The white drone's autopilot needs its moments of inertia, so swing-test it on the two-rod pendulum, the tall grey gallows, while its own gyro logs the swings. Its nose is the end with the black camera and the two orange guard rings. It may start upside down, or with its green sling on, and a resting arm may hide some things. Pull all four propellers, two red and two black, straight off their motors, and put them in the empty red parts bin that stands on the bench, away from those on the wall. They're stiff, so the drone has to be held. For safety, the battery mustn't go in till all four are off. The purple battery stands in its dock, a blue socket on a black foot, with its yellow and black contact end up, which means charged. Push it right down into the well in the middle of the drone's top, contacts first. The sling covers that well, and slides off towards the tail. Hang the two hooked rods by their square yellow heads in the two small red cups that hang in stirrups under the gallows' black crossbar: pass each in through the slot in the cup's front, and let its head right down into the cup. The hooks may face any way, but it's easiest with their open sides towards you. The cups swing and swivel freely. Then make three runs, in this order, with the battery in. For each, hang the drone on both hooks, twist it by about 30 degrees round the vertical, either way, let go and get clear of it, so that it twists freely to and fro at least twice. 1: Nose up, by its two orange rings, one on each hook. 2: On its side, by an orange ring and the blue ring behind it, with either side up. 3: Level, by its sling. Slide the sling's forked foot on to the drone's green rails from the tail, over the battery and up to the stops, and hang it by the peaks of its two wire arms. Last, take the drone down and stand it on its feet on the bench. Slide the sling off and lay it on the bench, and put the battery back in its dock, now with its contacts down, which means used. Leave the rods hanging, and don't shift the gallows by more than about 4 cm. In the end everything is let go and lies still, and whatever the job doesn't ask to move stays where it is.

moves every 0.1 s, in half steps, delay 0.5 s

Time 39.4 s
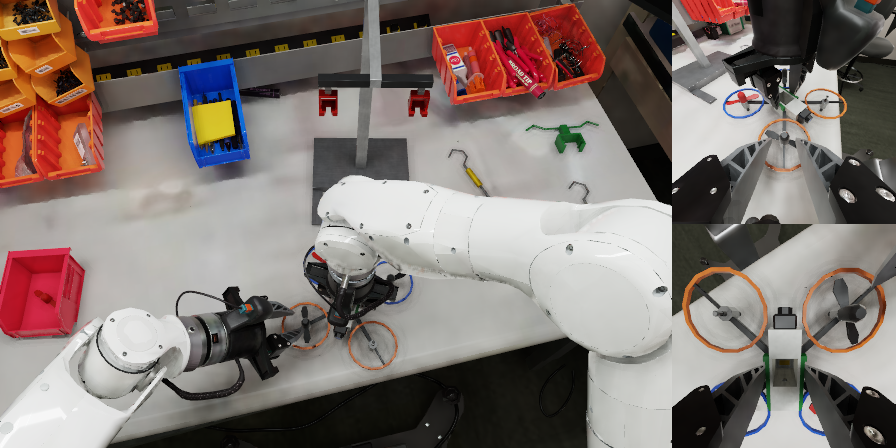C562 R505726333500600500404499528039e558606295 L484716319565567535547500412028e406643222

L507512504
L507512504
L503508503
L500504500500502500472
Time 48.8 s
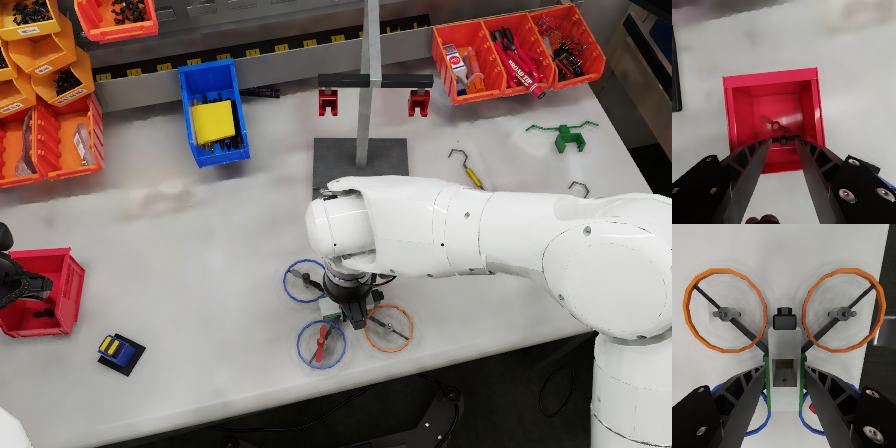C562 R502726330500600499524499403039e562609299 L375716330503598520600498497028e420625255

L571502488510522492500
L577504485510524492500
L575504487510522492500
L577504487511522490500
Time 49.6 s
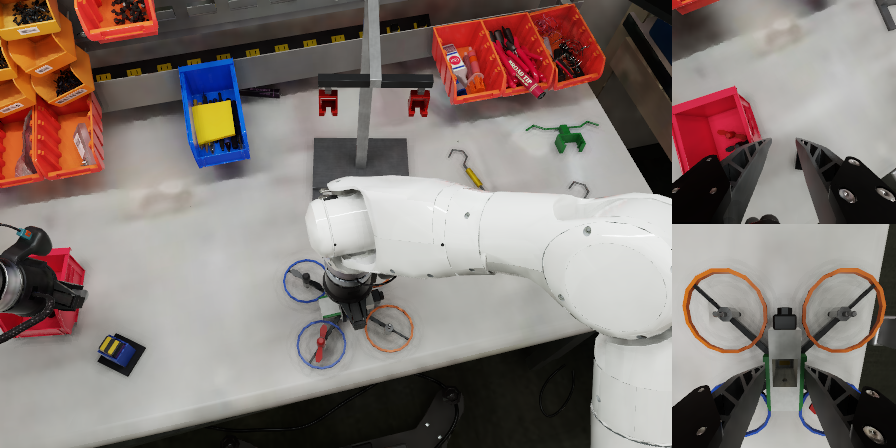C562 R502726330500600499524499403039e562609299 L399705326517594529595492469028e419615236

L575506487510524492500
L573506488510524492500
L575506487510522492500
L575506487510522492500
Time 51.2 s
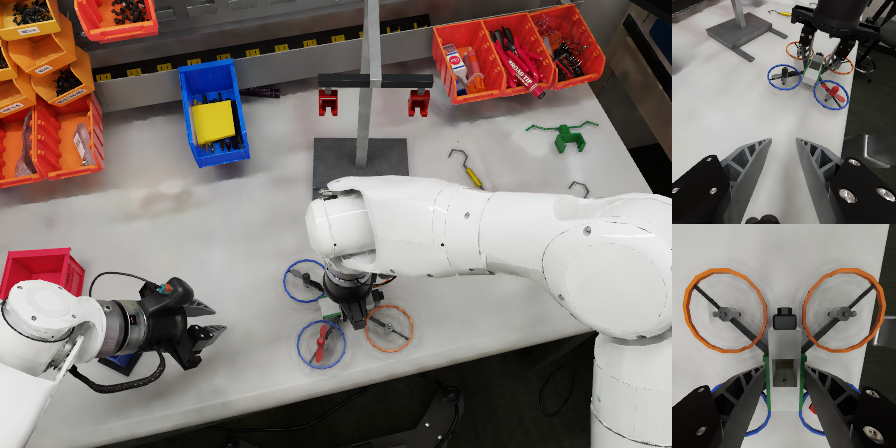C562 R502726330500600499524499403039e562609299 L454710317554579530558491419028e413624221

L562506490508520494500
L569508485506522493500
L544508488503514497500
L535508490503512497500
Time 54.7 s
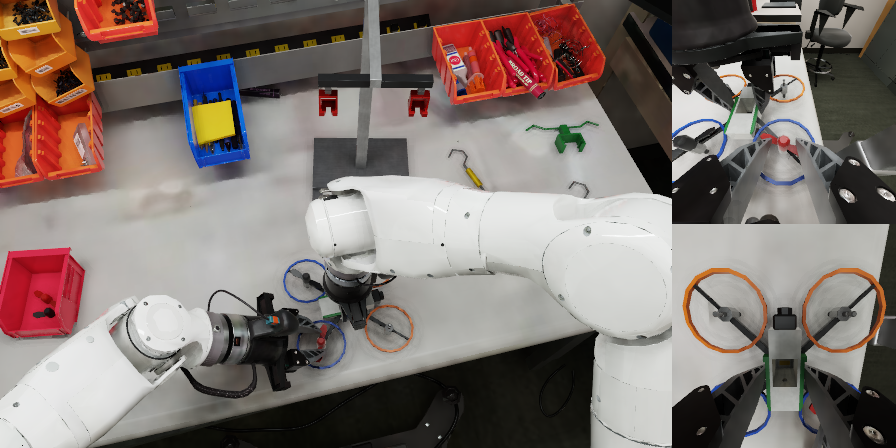C562 R502726330500600499524499403039e562609299 L493721313572567517523500403021e413627239

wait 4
L500488500
L500474500
L485452503498494501490
L472434506497490503490
R503502503 L449452515495484505490
L436474518495480505490
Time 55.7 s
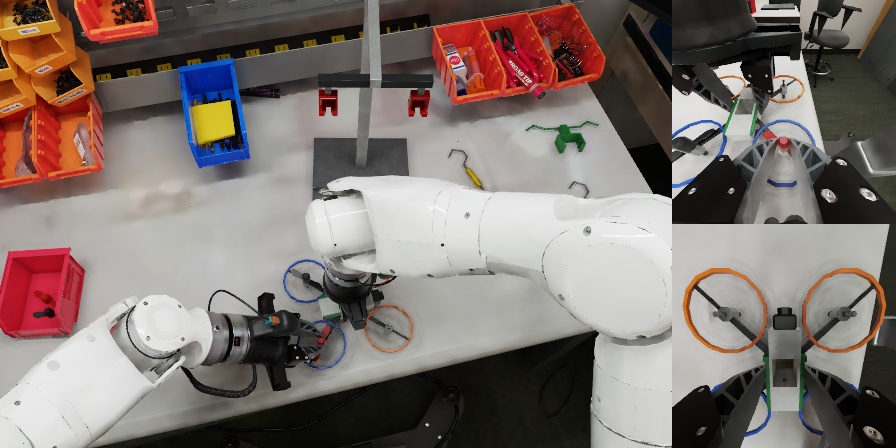C562 R502726330500600499524499403039e562609299 L493721313572567516522500402014e413627239

L426490518492478506490e489518460
L456492512497486503490e491516475
L458490515497486503490
L440492513492482506490
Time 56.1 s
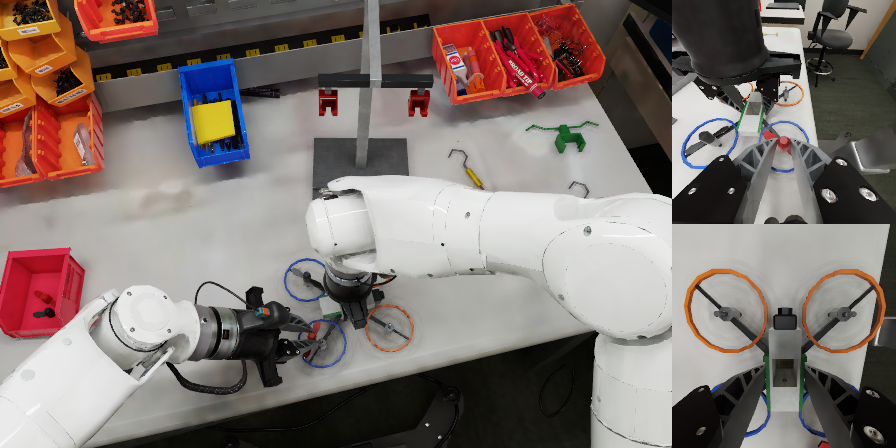C562 R502726330500600500524500403039e562609299 L489713313570569518527497404014e413626233

L428488516492478506490
L456490512497486503490e496510483
L456492512497486503490e495510485
L441492513493482504490
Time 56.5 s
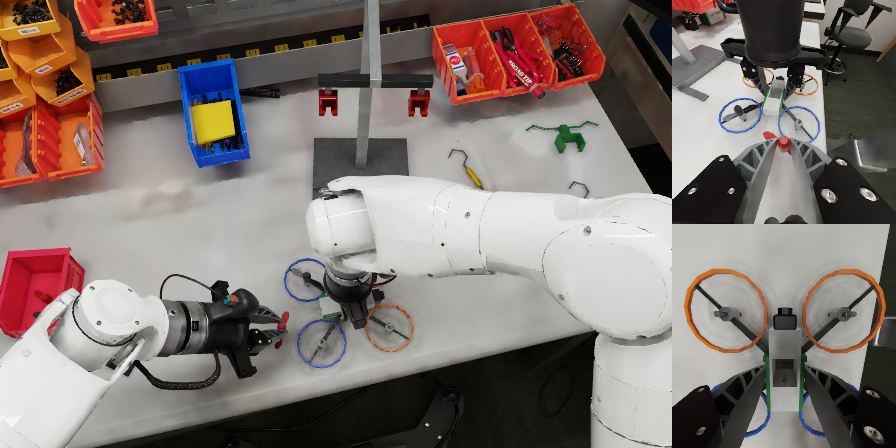C562 R502726330500600500524500403039e562609299 L477711315565573523539494408014e411627227

L428490516492478506490
L455492510497486505490
L456492510497486505490
L440494513492482506490
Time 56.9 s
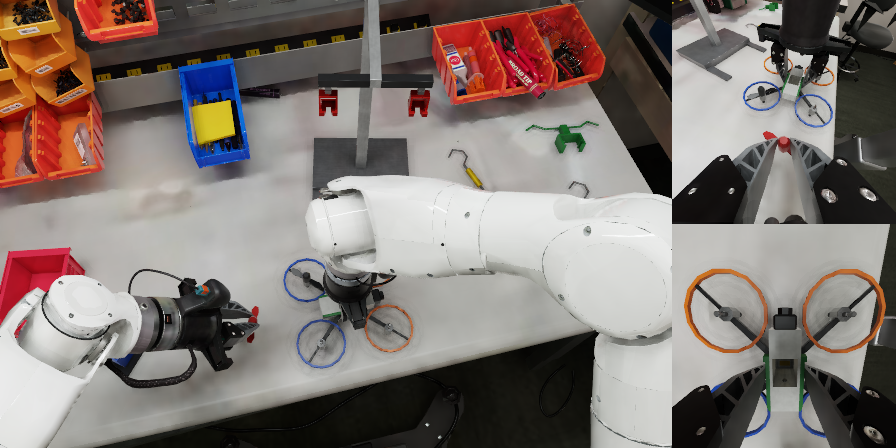C562 R502726330500600500524500403039e562609299 L466710317559576526550492414014e411628223

L426492516492478506490
L455494510495486505490e500500500
L457494508495486505490
L441492513493482504490
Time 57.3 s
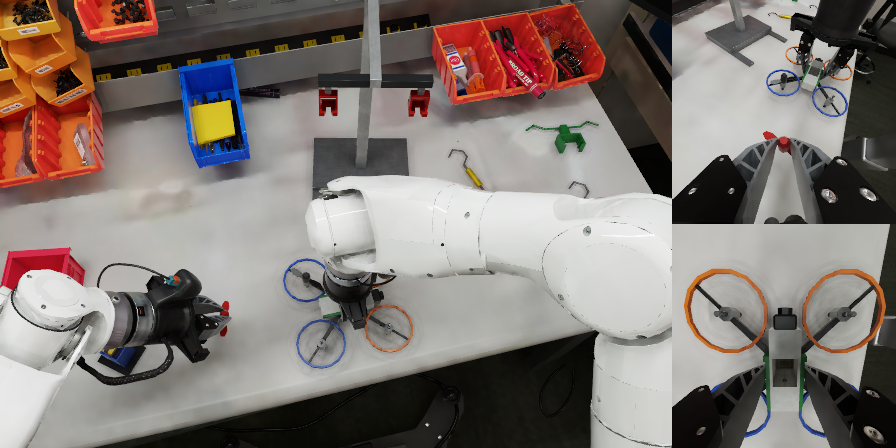C562 R502726330500600500524500403039e562609299 L455709319552580530560490421014e411628221

L427492514492478506490
L455496508495486505490
L457496508495486505490
L440496511492482506490
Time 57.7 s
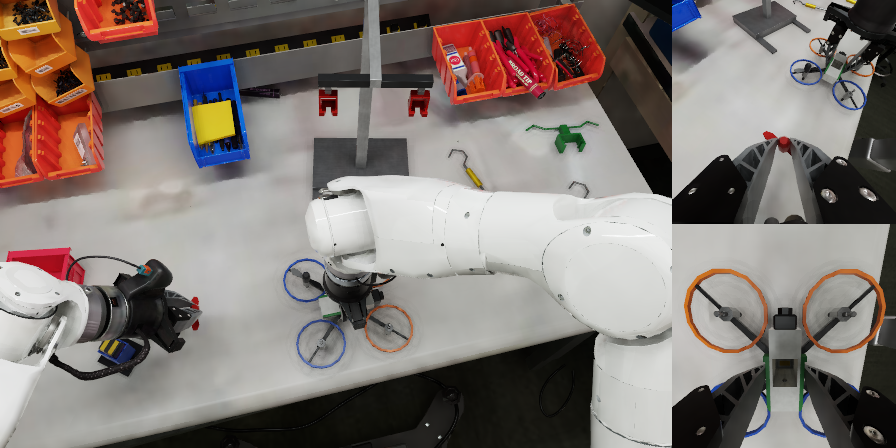C562 R502726330500600500524500403039e562609299 L443708321545584531570489429014e412626221

L426492516492478506490
L456496510495486503490
L457496508493488504490
L442496511490482506490
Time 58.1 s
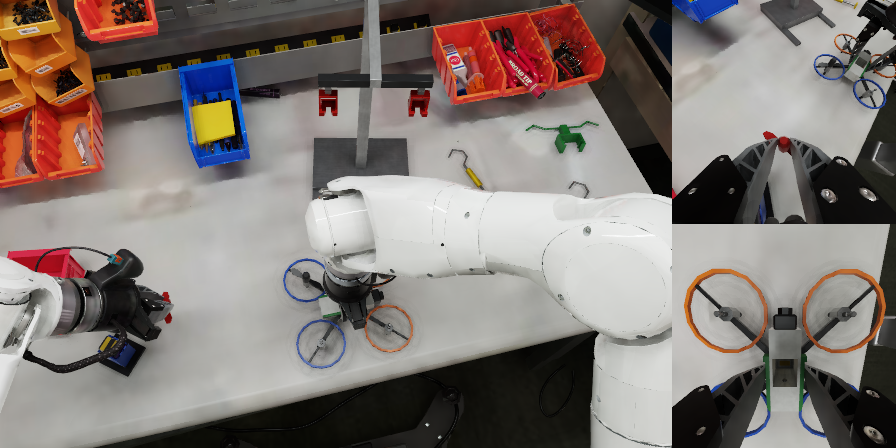C562 R502726330500600500524500403039e562609299 L432707323538587532578489438014e412625223

L426494516492478508490
L457498508495486505490
L457496508495486505490
L441494513492482506490
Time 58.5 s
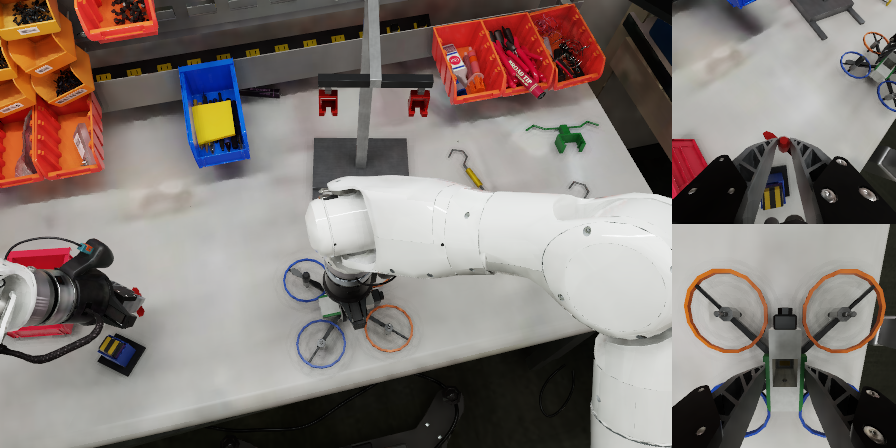C562 R502726330500600500524500403039e562609299 L420706325531590532585489449014e413622226

L426494516492478506490
L456498510495488505490
L457498508493488504490
L442496511490482506490
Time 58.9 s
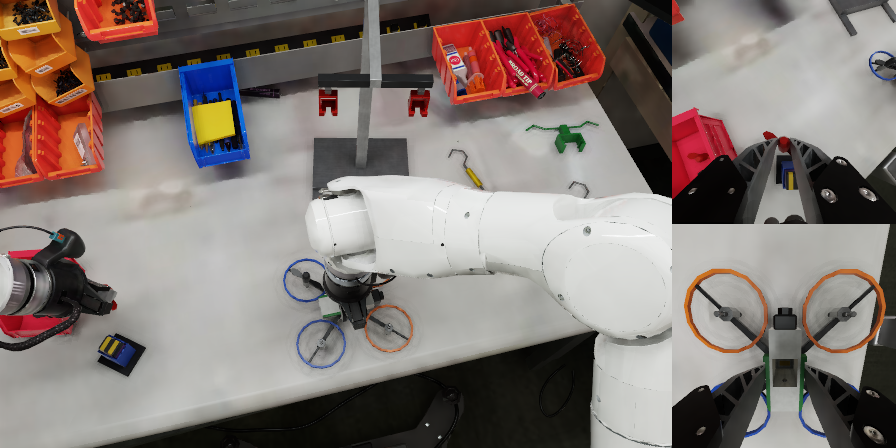C562 R502726330500600500524500403039e562609299 L409705327523592531591490460014e415620231

L426496516492478508490
L456500510495486505490
L457500508495486505490e518500545
L444498512493482504490e523506561
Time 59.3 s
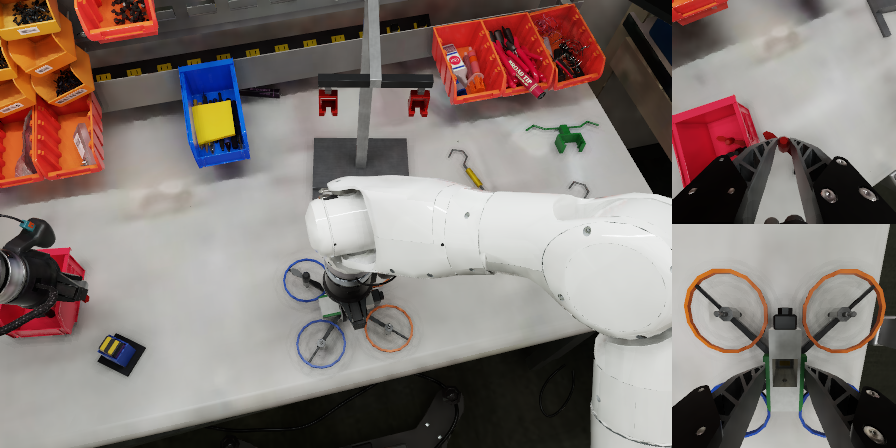C562 R502726330500600500524500403039e562609299 L398704329516594529595492471014e417619236

L425498511490480508490
L448532510492484506490
L471562510495490505490
L490564506
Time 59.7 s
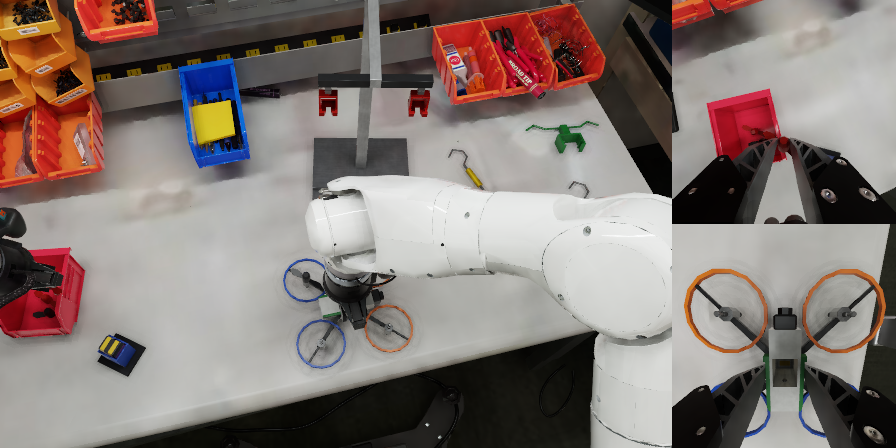C562 R502726330500600500524500403039e562609299 L386703331509596525599495484014e419620245

L495552503
L499544504
L503538503
L505532503
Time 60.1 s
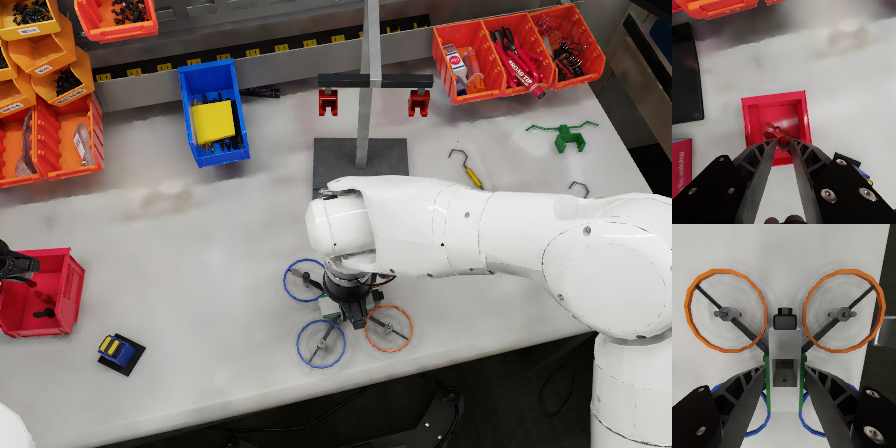C562 R502726330500600500524500403039e562609299 L375705333502598522600499496014e422623255

L505526503
L505522503
L503518503e506502512
L503518503e507500512
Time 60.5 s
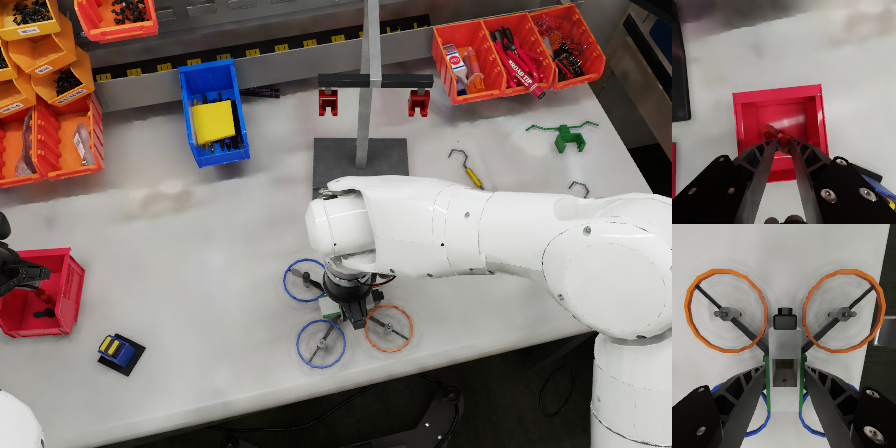C562 R502726330500600500524500403039e562609299 L373715334501598521600499497014e421628258

L499518498
L500516500
L504512501
L504506501500500500515
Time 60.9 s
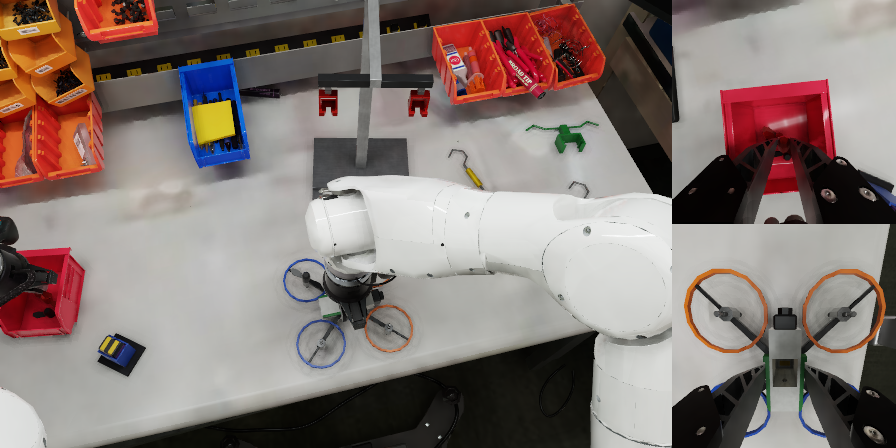C562 R502726330500600500524500403039e562609299 L374720335502598521600499497014e420630259

L503502503500500500515
L503500503500500498512
L503500503
L503500503
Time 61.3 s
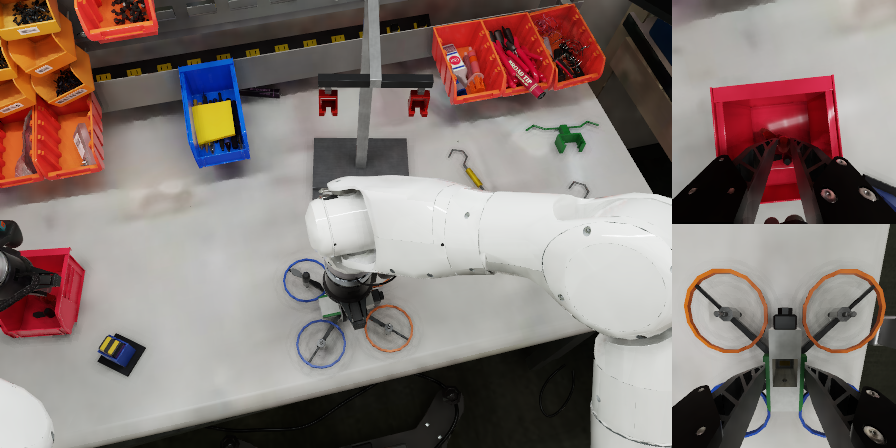C562 R502726330500600500524500403039e562609299 L373722334502598520600499497014e421630260

hold
hold
hold
hold
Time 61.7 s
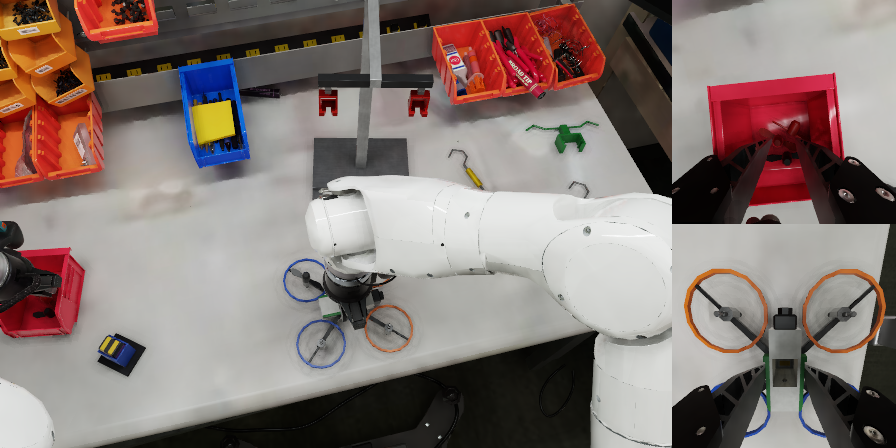C562 R502726330500600500524500403039e562609299 L374723334502598520600499497027e421630260

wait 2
L499454496
L499406494
L504392499503504503500
L516406500506508501500
L546450498507516496500
L563482502510522494500
L560498500508520494500
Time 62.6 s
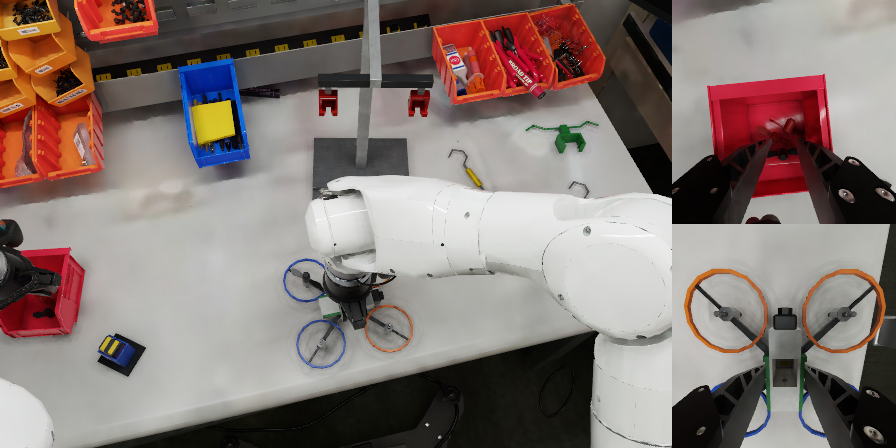C562 R502726330500600500524500403039e562609299 L375718334503598520600497497027e421628259

L561500502510520492500
L567504503510522492500
L567506501510522492500
L567504503510522492500
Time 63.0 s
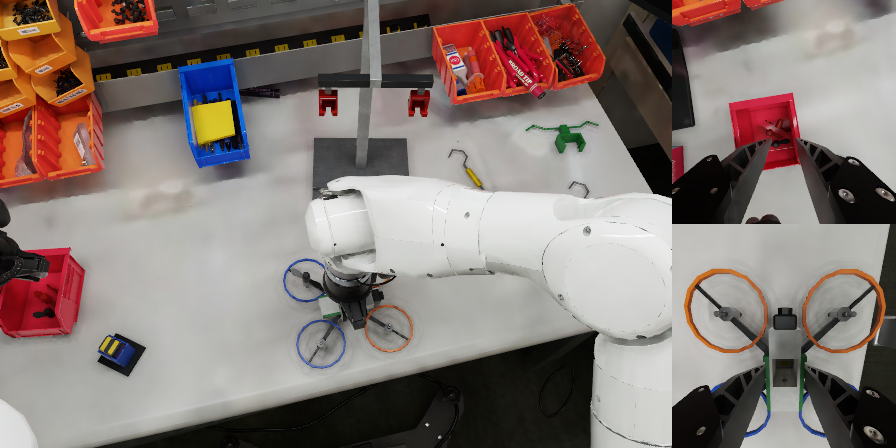C562 R502726330500600500524500403039e562609299 L379703334505597523599497490027e423620255

L571506502510524492500
L569506504510524492500
L567506503510522492500
L569506504510522492500
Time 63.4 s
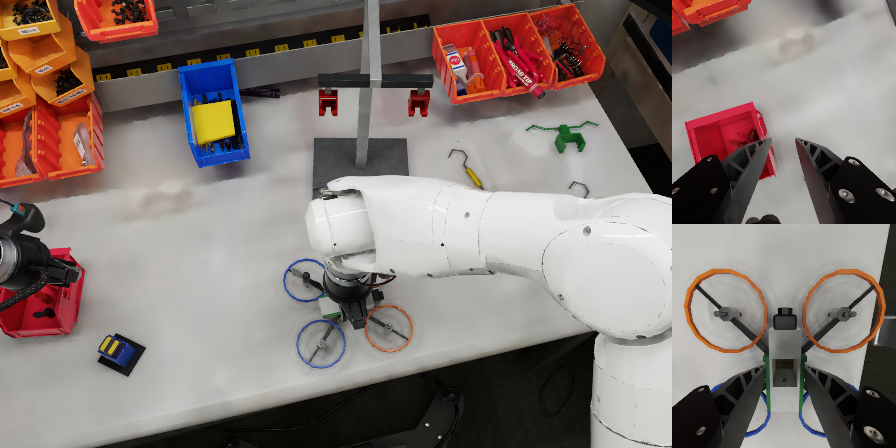C562 R502726330500600500524500403039e562609299 L394705335515595528596493473027e422617247

L567506501508522494500
L567506501508524494500
L571508504510524492500e484518488
L569508504510522492500e482522488
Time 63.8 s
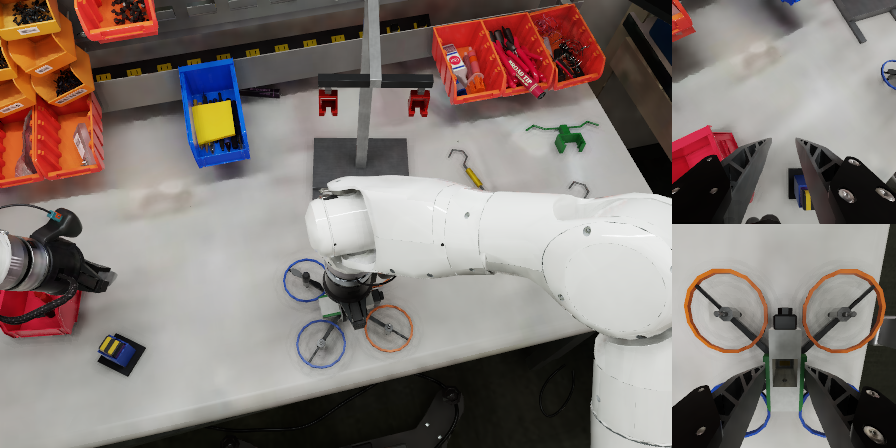C562 R502726330500600500524500403039e562609299 L408706336526591531590490457027e420616243

L571510502511522490500
L571510502510524492500
L567510501508522494500
L567510501508522492500
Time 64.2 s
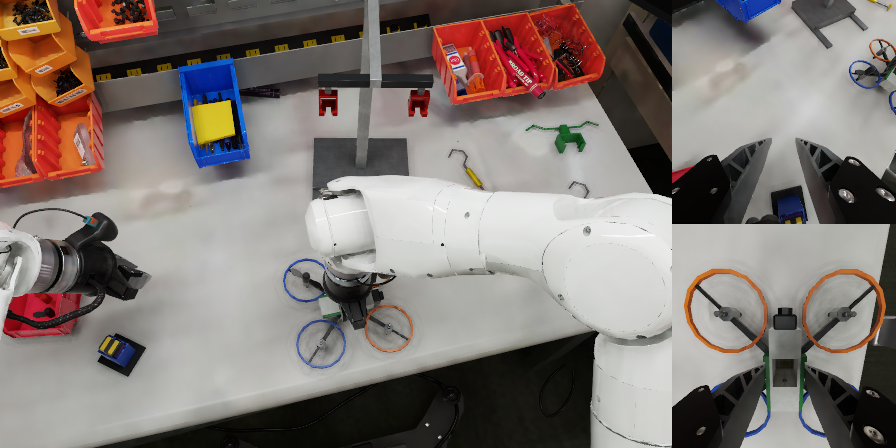C562 R502726330500600500524500403039e562609299 L420707336534588532582489444027e419616241

L571512502510524492500
L568512499508524494500
L568512499508524494500
L571512502508524492500e495520519
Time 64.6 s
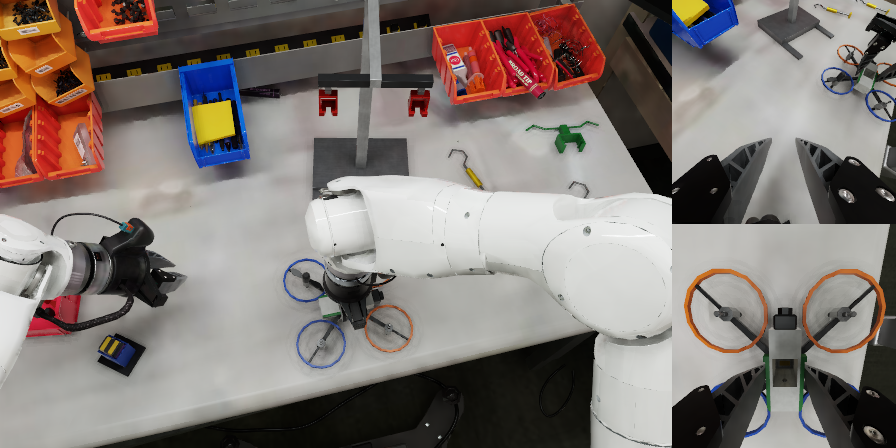C562 R502726330500600500524500403039e562609299 L436708337546583532570489429027e417620240

L567512501508522494500e495522519
L569512502508522492500
L569512502510524492500
L564512501508522494500
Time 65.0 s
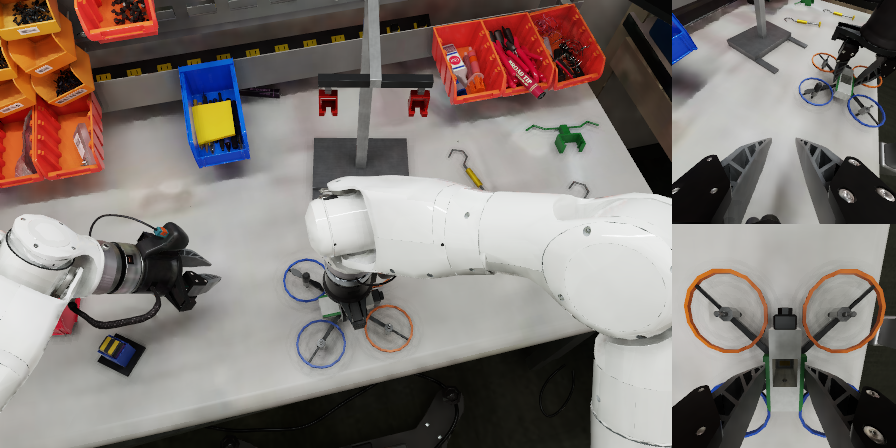C562 R502726330500600500524500403039e562609299 L450710338555578529556491418027e417622243

L539508499503512497500
L531508499503510497500
L533506501505510497500
L531506501505510497500
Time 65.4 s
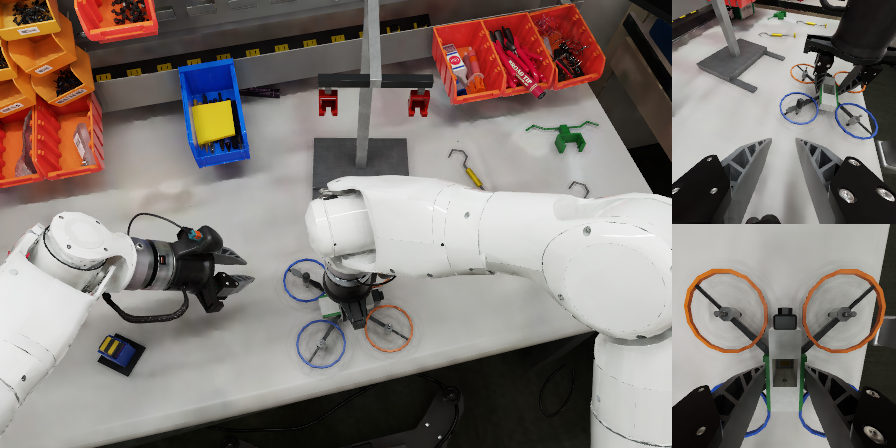C562 R502726330500600500524500403039e562609299 L464711339564573525542494409027e417625247

L527504500503510497500
L520504501502508499500
L516504502502506499500
L514502501
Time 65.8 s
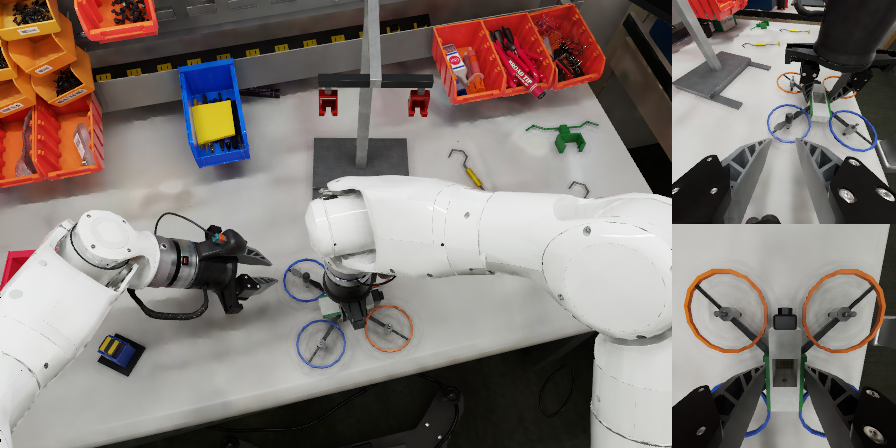C562 R502726330500600500524500403039e562609299 L473713339568570521532497405027e418626252

L512504501502504499500
L514502501502506499500e499510506
L512504501
L506502499
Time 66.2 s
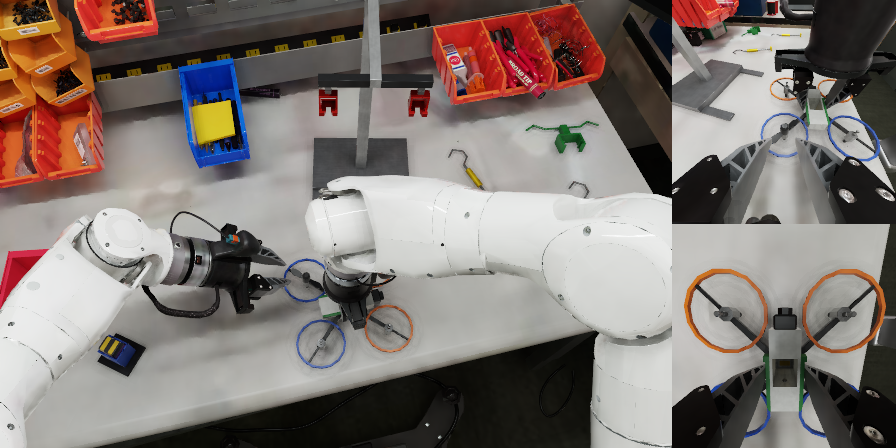C562 R502726330500600500524500403039e562609299 L478713339571568518526498403027e419627255

hold
hold
hold
hold
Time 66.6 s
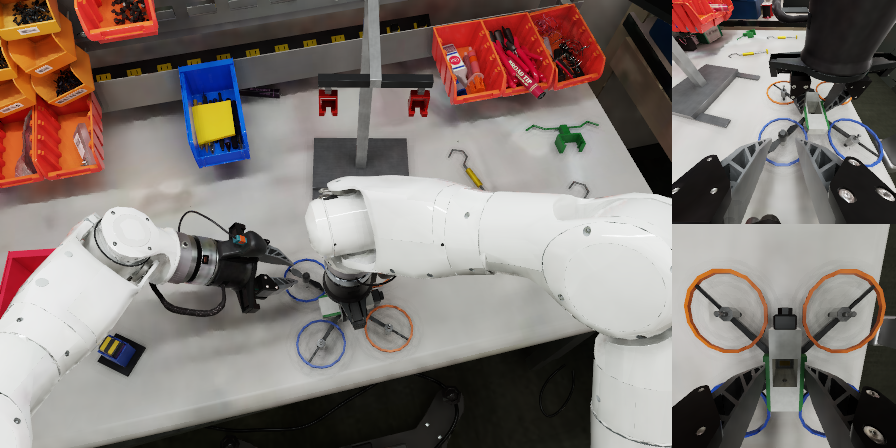C562 R502726330500600500524500403039e562609299 L481714340572567516523499403027e419628256

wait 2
L507512504
L513520505
L516524504
L510514502
L508512502
L507510504
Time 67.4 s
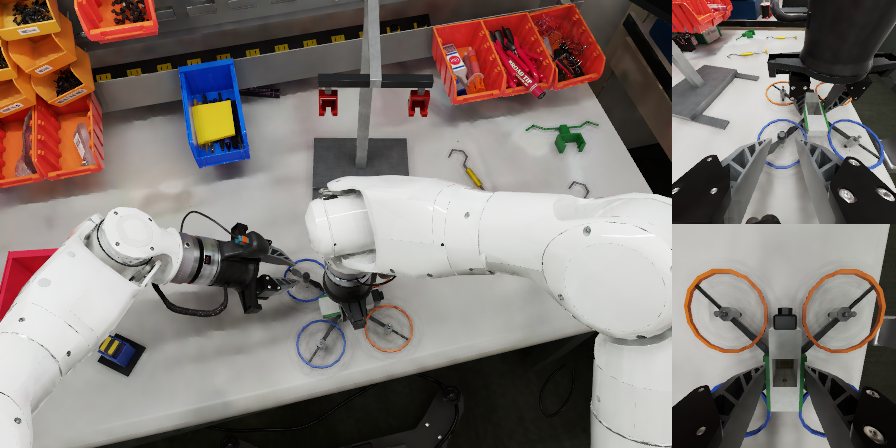C562 R502726330500600500524500403039e562609299 L482714340572567517523499403027e419629257

L510512502
L509512504
L510514502
L508512502
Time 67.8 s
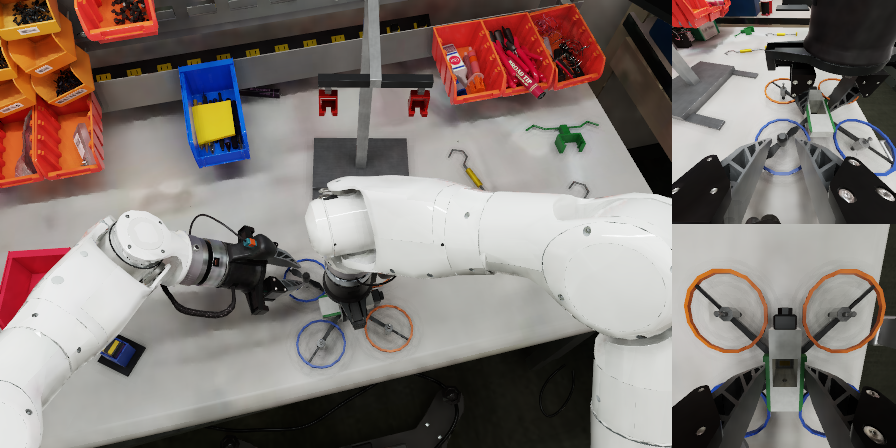C562 R502726330500600500524500403039e562609299 L484718340572567516523499403027e420630259

L506506501500502498472
L504502501500502498472
L502500500500500500486
L502500500500500500488
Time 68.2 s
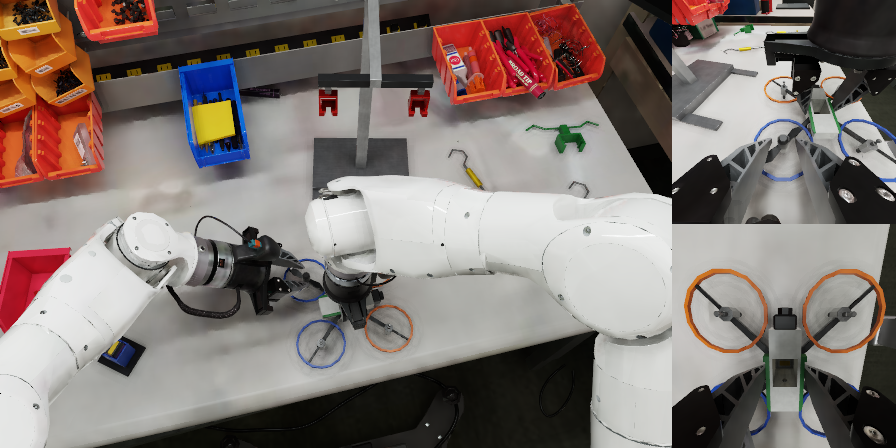C562 R502726330500600500524500403039e562609299 L485720341572567516523499403027e421631260

L500500500500500500488
L500500500500500500488
hold
hold
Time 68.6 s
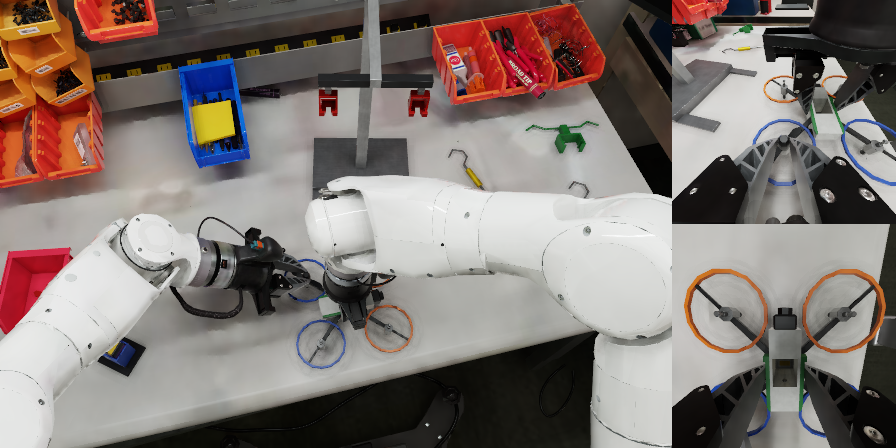C562 R502726330500600499524499403039e562609299 L486721341573567516522500402013e421631261

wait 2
L500486500
L500474500
L486450499500496502490
L474434498497492503490
L449450498495484505490
L433476499494478507490
L428490493492478506490
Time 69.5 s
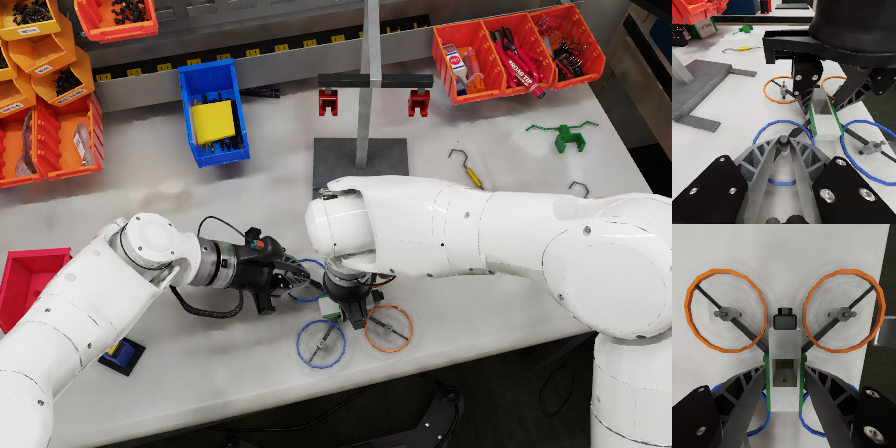C562 R502726330500600499524499403039e562609299 L486720341572567516522499403013e421630260

L430490494492478506490e478506456
L427492495492478508490e479508458
L432488494492478506490
L429488496492478506490
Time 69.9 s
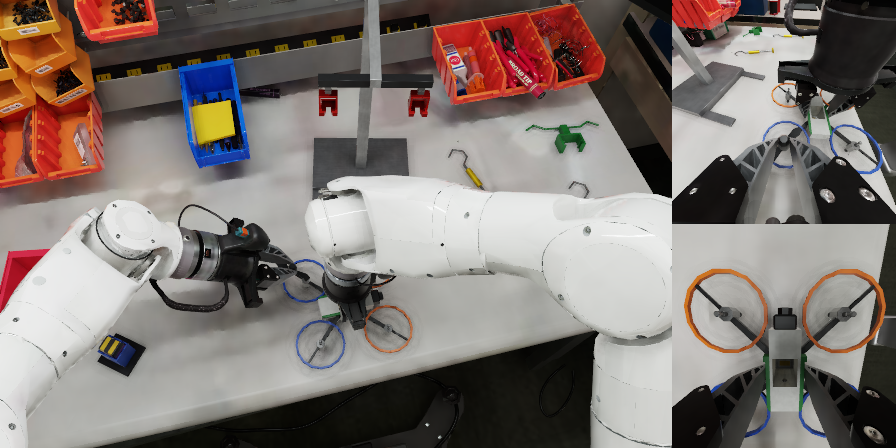C562 R502726330500600499524499403039e562609299 L481711341570569518528497404013e420626255

L425490495492478508490
L427492495492478508490
L427490495492478506490
L425490495492476508490
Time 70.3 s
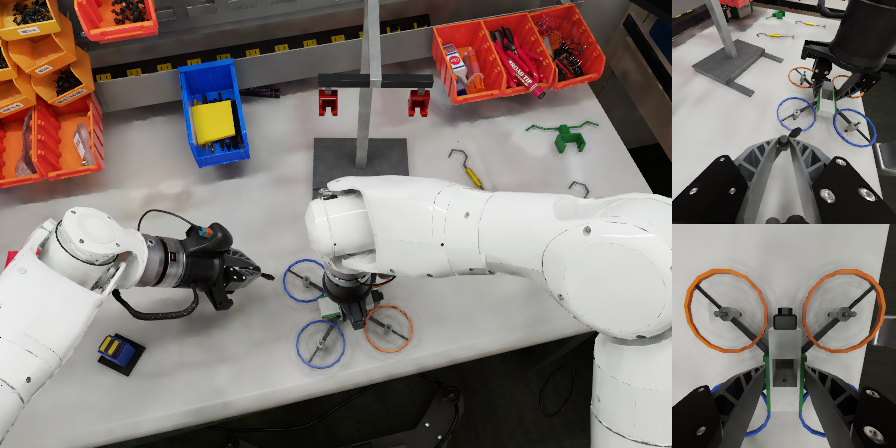C562 R502726330500600499524499403039e562609299 L464710339561575525545492411013e415627246

L425490495494478509490e491508475
L427490495494478507490e490510479
L427490495492476506490
L429490496492478508490
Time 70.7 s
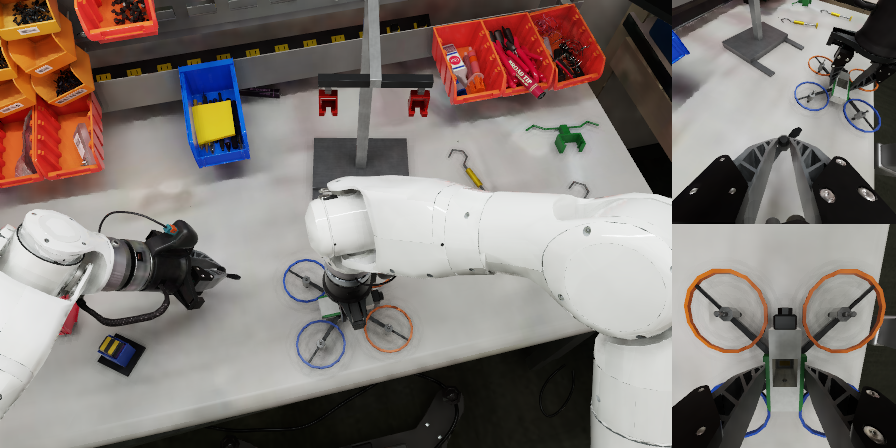C562 R502726330500600499524499403039e562609299 L450709338553580529559489420013e414626240

L427490495492478508490
L425492495490478508490
L425492495492478508490
L425492495492478508490e498502500
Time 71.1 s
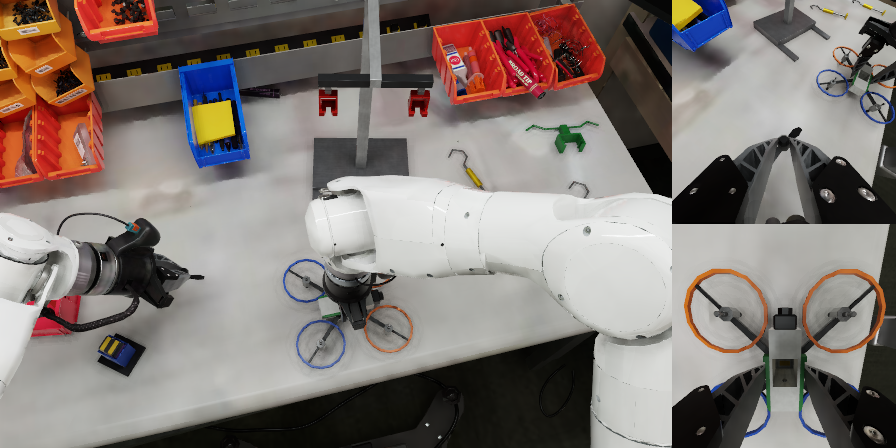C562 R502726330500600499524499403039e562609299 L435707336544584532572488432013e413626236

L426492493492476508490e500502502
L430492494492478506490
L428494493490478508490
L425494495490476508490
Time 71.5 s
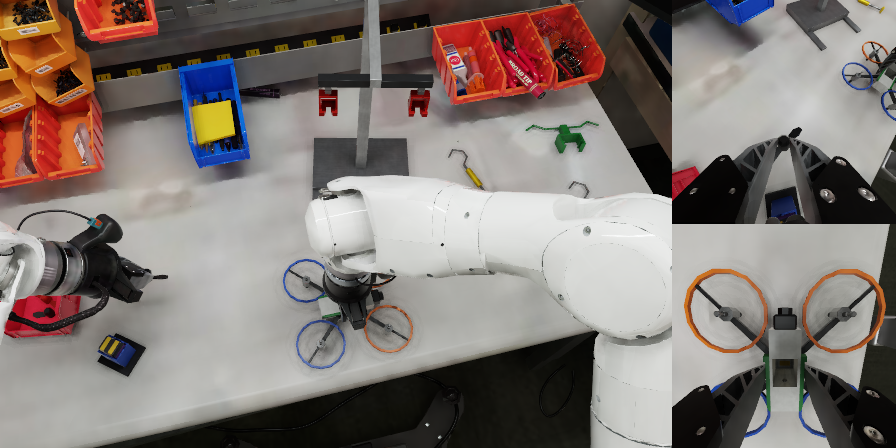C562 R502726330500600499524499403039e562609299 L421706335534588532582488445013e413625236

L428496493490478508490
L428496491490478508490
L426496491490476508490
L426496491492478508490
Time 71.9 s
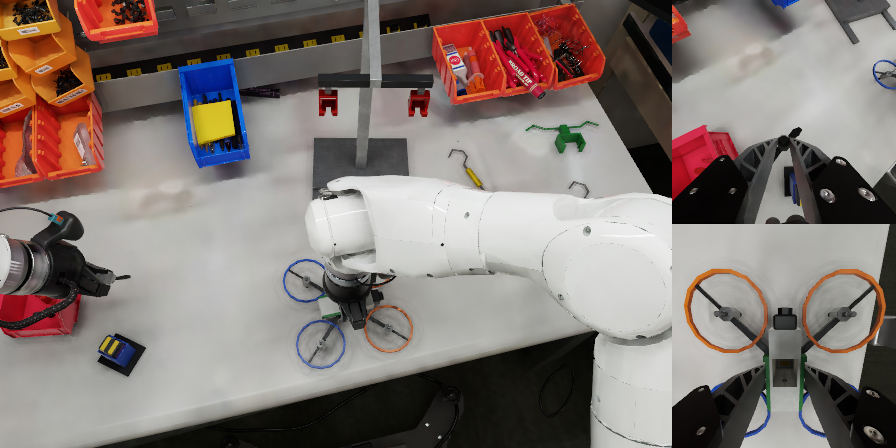C562 R502726330500600499524499403039e562609299 L406704334524592531591490459013e414624237

L426498493490478508490
L424500492490476508490e519502550
L430502492490478508490
L452532493492486506490
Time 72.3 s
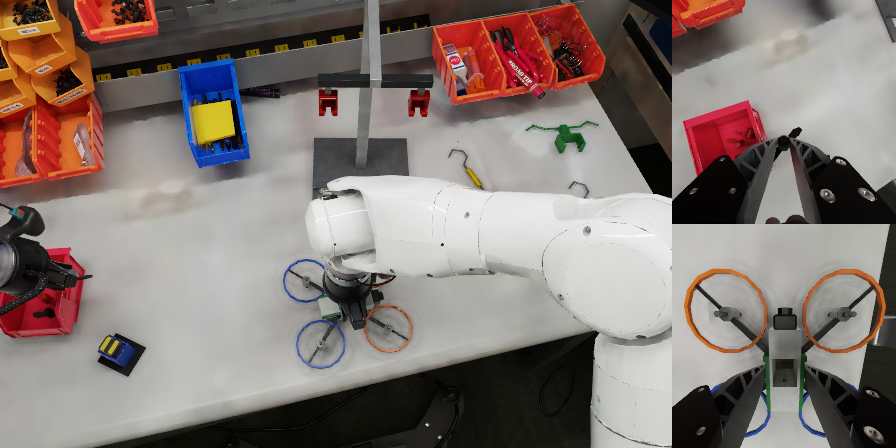C562 R502726330500600499524499403039e562609299 L392703332514595528597493475013e416623242

L473560500495492505490
L488562499
L496550499
L498542500
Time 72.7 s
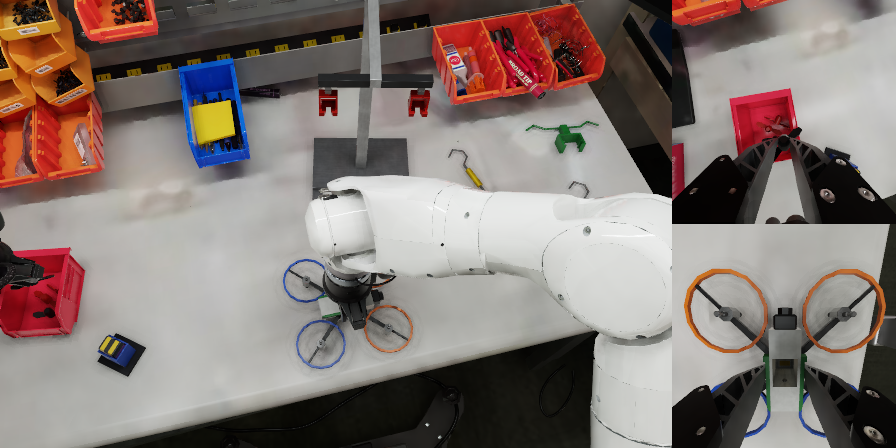C562 R502726330500600499524499403039e562609299 L378702331506597523600496491013e418624249

L502538500
L502532500
L502526500e504502509
L500520498e506498510
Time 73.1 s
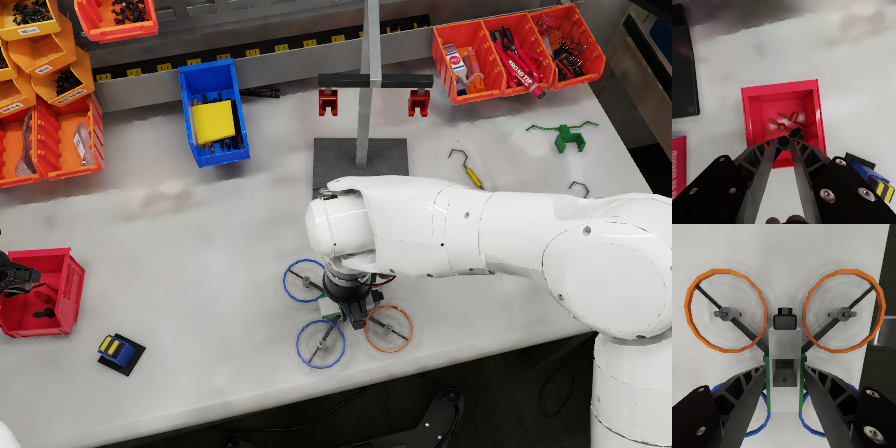C562 R502726330500600499524499403039e562609299 L372711331501598521600499496013e418628253

L497518495
L499518498
L500518498
L502516500
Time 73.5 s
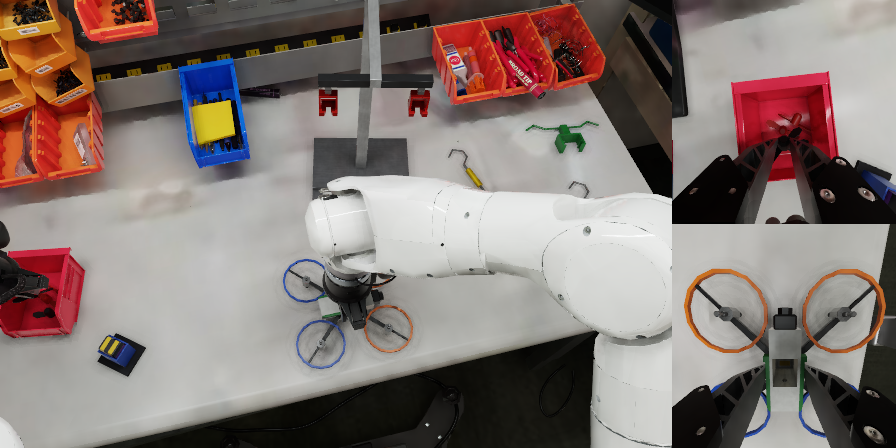C562 R502726330500600499524499403039e562609299 L372717332502598521600499496013e417630254

L502510500500498500516
L500506498500498500516
L500502498500500498512
hold
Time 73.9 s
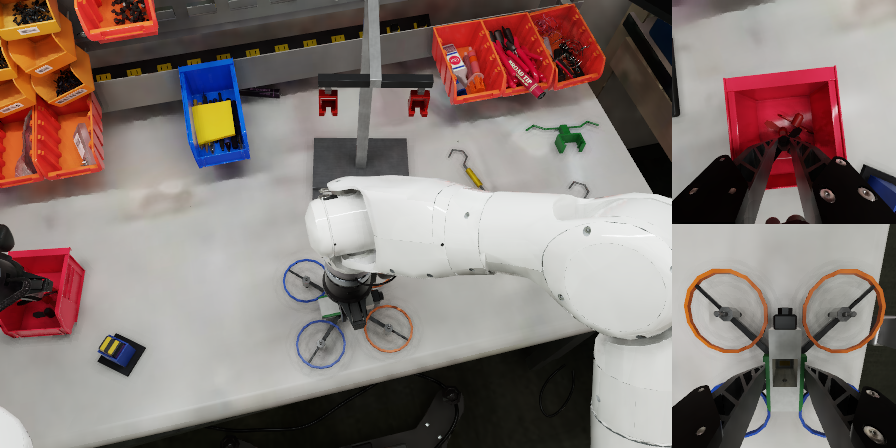C562 R502726330500600499524499403039e562609299 L372721332502598521600499496013e418631255

hold
hold
hold
hold
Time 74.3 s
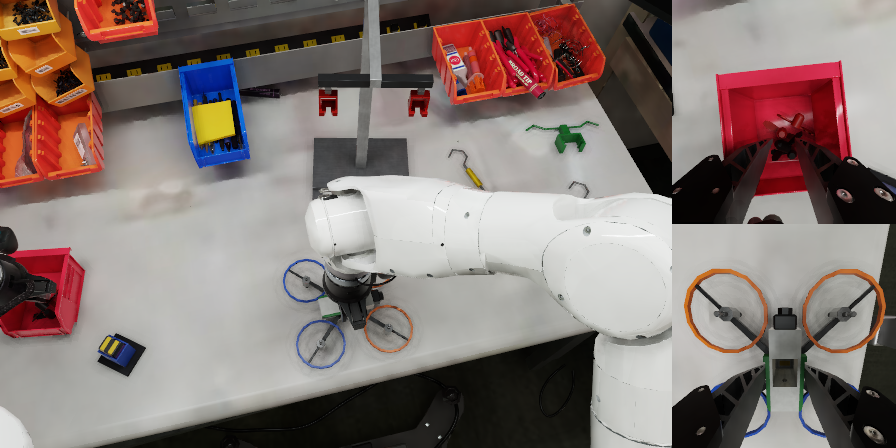C562 R502726330500600499524499403039e562609299 L372722332502598521600499496027e418631256

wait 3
R500500500500500500520 L500470498
R500500500500500500520 L501440496
R500500500500500500517 L498420500
L496442501
R502456500 L508434502505504503500
R503412503500502500500 L523418499507508506500
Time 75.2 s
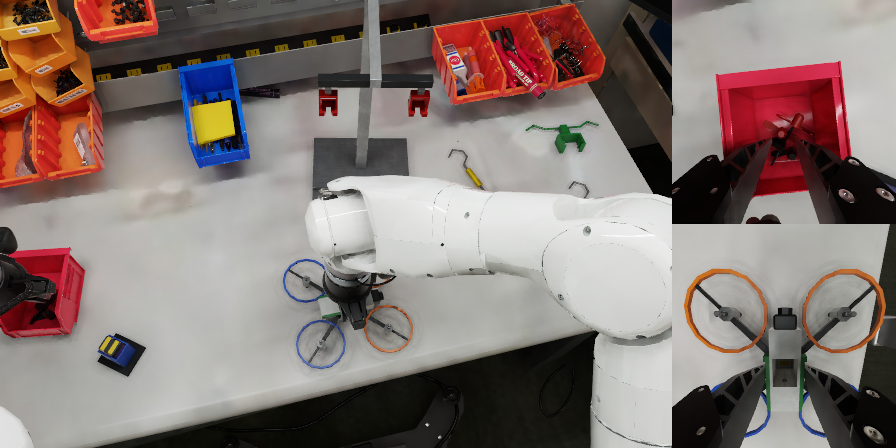C562 R502726330500600499524499403040e562609299 L372722331502598520600498496027e418631255

R513426524503512505472 L545422509513514507500
R527462535504518507472 L559444512517520508500
R534486531503518507483e527486490 L561462510517520506500e506458438
R537496533503520507500e529490492 L561464512517520506500e507464442
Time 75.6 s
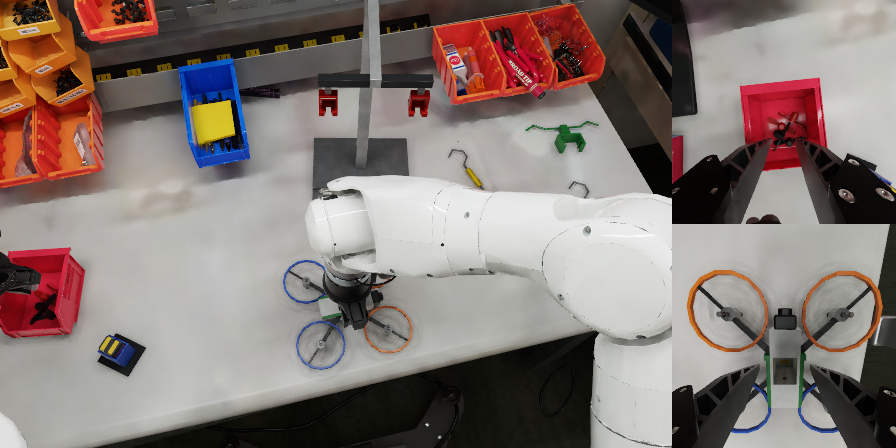C562 R502725330500600499524499403057e563608298 L372710331502598521600499496027e419626253

R548502542504526507500 L562466506516520510500
R549506538503526507500 L563468511517520508500
R547506538503524507500 L569470512517520508500
R548506540502526509500 L569472512518520510500
